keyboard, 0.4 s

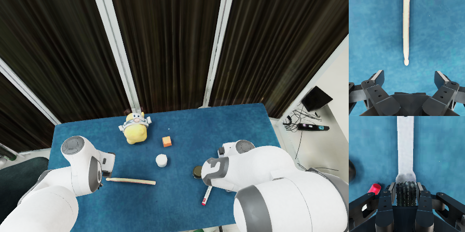R 238 1079 286, -1 100 -1, 99 1 12, 34. L -313 977 260, 0 100 0, -8 0 -100, 85. Camera 1110, -1 87 49, 100 1 0

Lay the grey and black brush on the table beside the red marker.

R> x34
